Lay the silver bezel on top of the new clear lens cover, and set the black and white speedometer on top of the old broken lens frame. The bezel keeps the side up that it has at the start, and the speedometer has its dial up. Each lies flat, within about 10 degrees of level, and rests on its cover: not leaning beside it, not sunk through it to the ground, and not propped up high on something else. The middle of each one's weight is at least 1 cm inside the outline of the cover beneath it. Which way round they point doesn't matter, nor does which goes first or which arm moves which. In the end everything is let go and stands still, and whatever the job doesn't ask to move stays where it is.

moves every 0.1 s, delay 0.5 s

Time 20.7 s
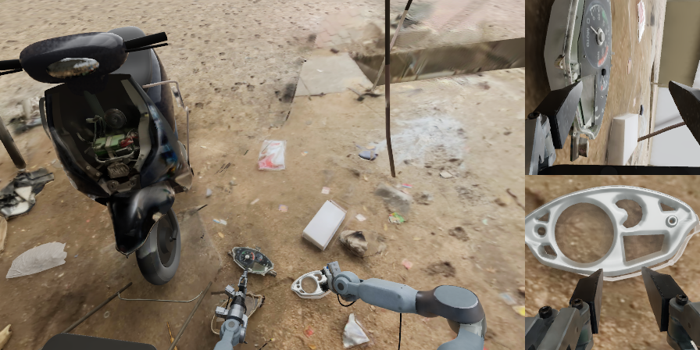C549 R581829348493596527596500527034e648701290 L486827364517529594506404529071e456763216

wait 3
L501509501
L501517503
L502528506
L503535509499500499500
L502527506
L502521509
L503519513
L504514511
L502511509
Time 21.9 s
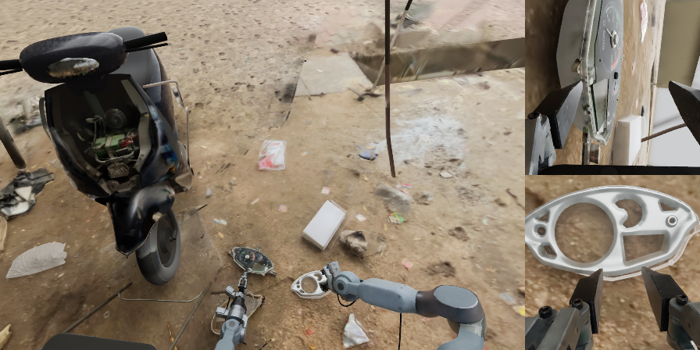C549 R581829348493596527596500527034e648701290 L486836366517529594505404528071e459764220

L503509511
L504506508
L503505507
L503507507e501498515
L504505508e500497516
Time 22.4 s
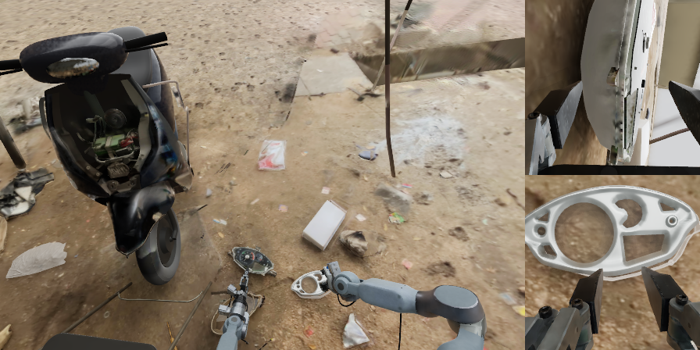C549 R581829348493596527596500527034e648701290 L487844371516530594504404529071e464766230

L502504505
L501504505
L502504506
L504503507
L503504506
